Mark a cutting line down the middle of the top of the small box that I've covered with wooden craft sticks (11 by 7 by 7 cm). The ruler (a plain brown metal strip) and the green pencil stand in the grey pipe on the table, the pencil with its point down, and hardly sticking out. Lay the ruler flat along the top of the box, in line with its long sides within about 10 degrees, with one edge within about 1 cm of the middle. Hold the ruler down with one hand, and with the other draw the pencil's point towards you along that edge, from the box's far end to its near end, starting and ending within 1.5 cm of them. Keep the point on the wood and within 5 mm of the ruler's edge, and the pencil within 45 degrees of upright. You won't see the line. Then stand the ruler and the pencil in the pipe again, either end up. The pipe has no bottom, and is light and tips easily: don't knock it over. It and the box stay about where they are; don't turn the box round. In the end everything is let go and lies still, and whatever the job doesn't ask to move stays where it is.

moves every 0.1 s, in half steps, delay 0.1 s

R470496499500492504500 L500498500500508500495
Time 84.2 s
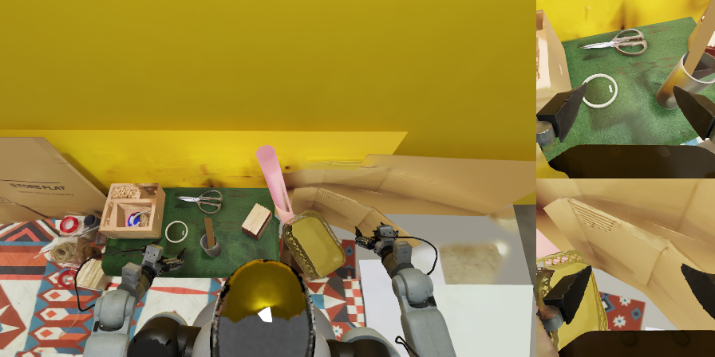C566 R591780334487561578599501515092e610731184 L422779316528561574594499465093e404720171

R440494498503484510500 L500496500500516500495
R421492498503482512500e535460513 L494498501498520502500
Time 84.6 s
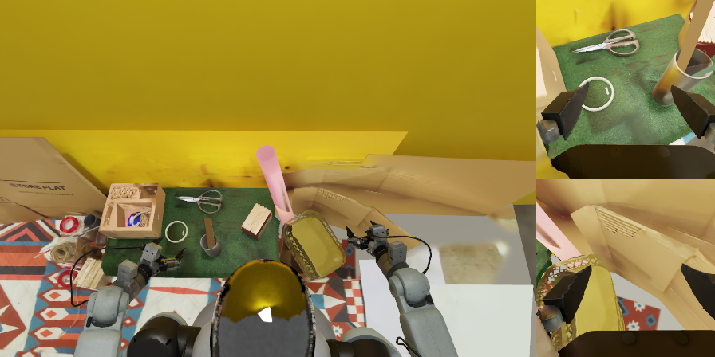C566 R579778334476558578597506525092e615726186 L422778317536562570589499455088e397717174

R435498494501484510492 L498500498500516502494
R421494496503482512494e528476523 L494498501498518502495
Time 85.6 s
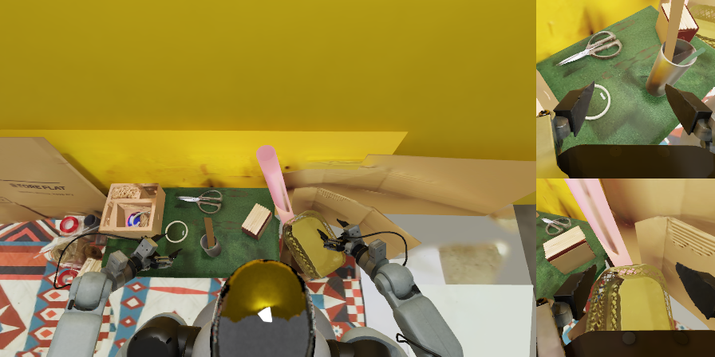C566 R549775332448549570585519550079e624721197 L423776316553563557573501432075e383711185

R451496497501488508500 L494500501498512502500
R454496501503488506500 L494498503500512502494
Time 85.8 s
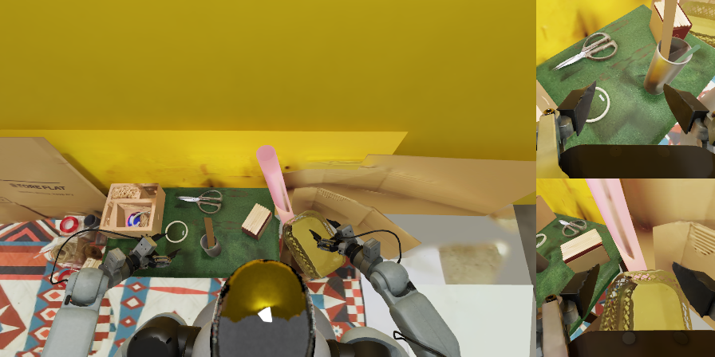C566 R543775331443547567581521554077e625722200 L422776317555563554570501428074e381711187

R438494498503484508500 L498496500500516500494
R427492497503482510500 L494496503500518502495
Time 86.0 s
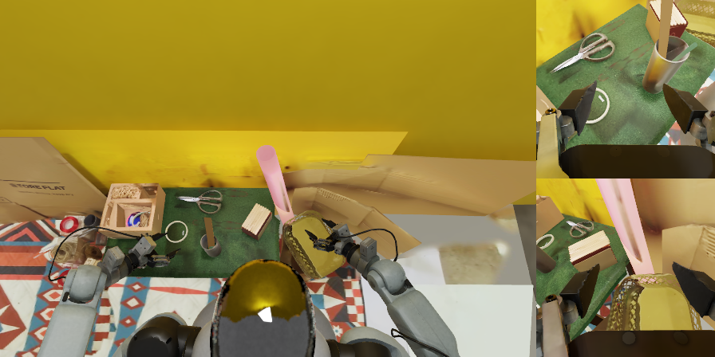C566 R537774331438545564577523559077e625724203 L423776316558563551565501424070e379710189

R452496499503488508500 L494498505500512502500
R452498499501488508492 L494498503500512502494e477488528
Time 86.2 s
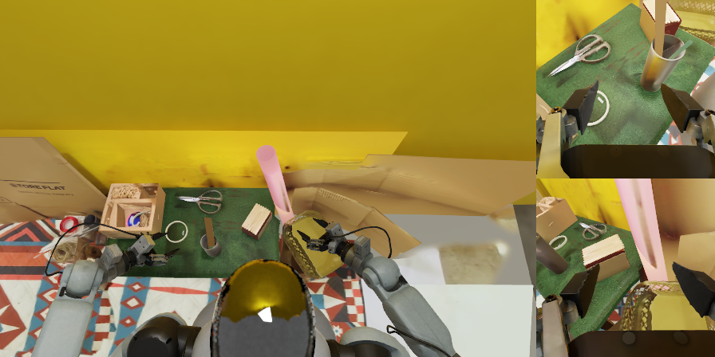C566 R531773330433542561574524563077e625727205 L422775316560563548562501421069e377709192

R438496500503486510492 L496498500498518500495
R426492499503482512494 L494498503498520502500
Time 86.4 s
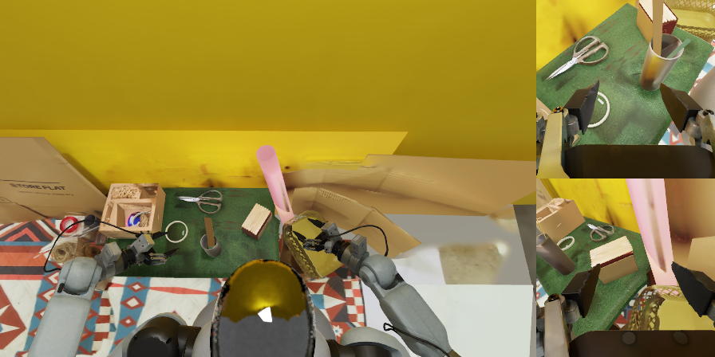C566 R525773330429540558570526567071e623731208 L423775316564564544556501417065e374708195

R452496499501488508500 L494498505500512502500
R454496501503488506495 L496498502500512502494
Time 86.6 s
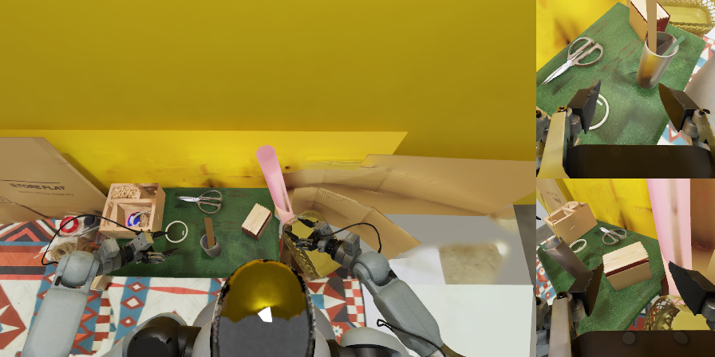C566 R519772330425537555565528570070e622734211 L422775317565564541552501415065e372707198

R438494498503484508500 L496496500500516500494
R425492497503482512500 L494496503500518502500
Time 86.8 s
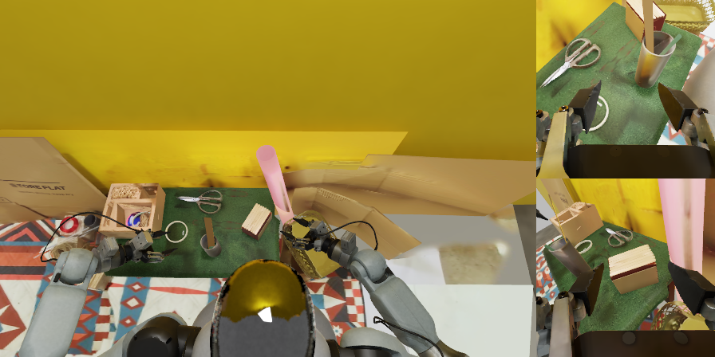C566 R513771329421534551560529574066e620738214 L422774316568564536547501412061e370706201

R454496501503490508500 L494498503500512502500
R454498501501490508500 L496496504500512502495
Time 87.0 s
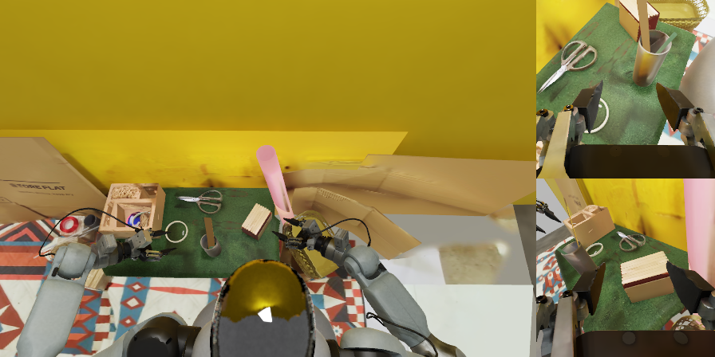C566 R508771329418531547556530577065e618742216 L422774316569564533543501409059e369705204

R438494498503484508500 L496496502498516502495
R425492497503482510500 L496496502500520502500
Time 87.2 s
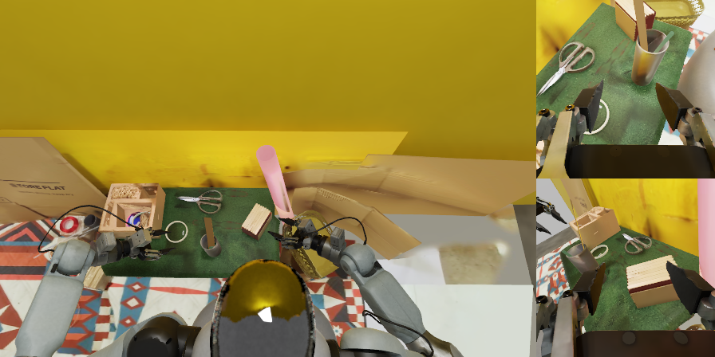C566 R502770328414528543551531581065e616745220 L422773316570565529537501407056e367704207

R452496501501488508500 L496498502500512500500
R452498501501488508492 L496500502498512500494
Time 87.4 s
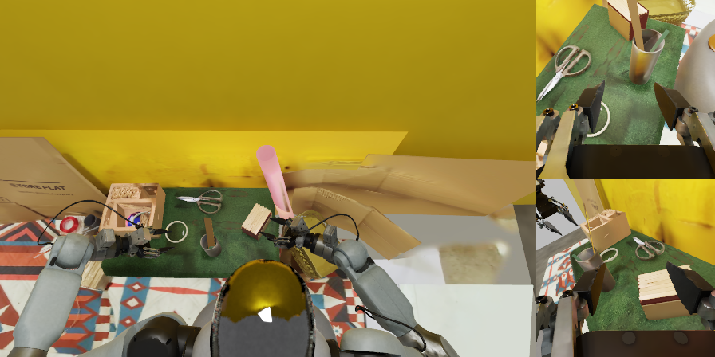C566 R496769328411525539545532583065e613749223 L422773317571565525532502405055e366703210

R440496500503484508492 L498498500498518500494
R425492497503482510494 L496494504500520502500
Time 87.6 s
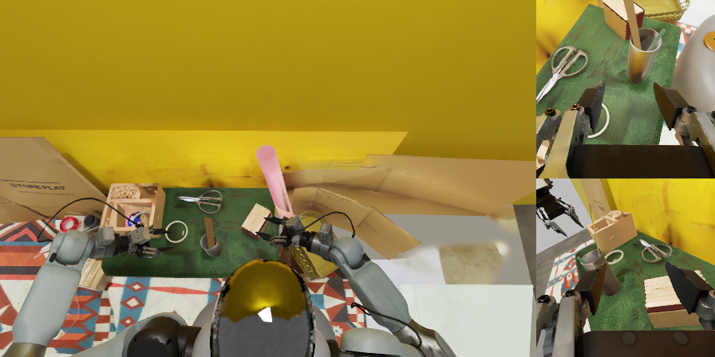C566 R490769328409522534540532586059e610752227 L422772316573565520526501403051e364702214

R452496501503490508500 L494498503500512502500
R452498499503488508500 L496498502500512502495
